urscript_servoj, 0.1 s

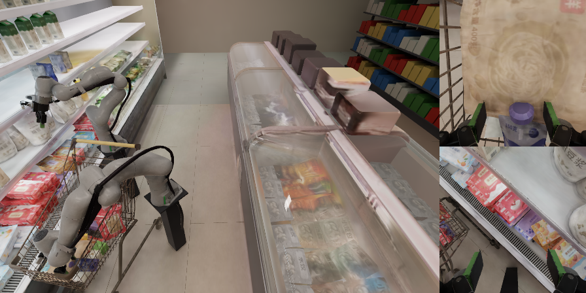R joints -2 -62 -7 -160 -4 126 -5, 355 -451 596, 48 -1 -88, 0 -100 1, 87. L joints 19 59 -25 -100 45 149 10, 616 326 78, 1 1 -100, -70 -71 -1, 78. Camera 408 1348 1426, -57 -54 -62, -69 72 0
servoj([-0.0403, -1.0773, -0.1206, -2.7956, -0.0653, 2.2048, -0.0883]) # right
rq_move(1) # right
servoj([0.3275, 1.0344, -0.4292, -1.7452, 0.7926, 2.5925, 0.1735]) # left
rq_move(27) # left

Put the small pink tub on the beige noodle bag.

servoj([0.3747, 0.8676, -0.5128, -1.8796, 0.7247, 2.5227, 0.1289]) # left
rq_move(28) # left
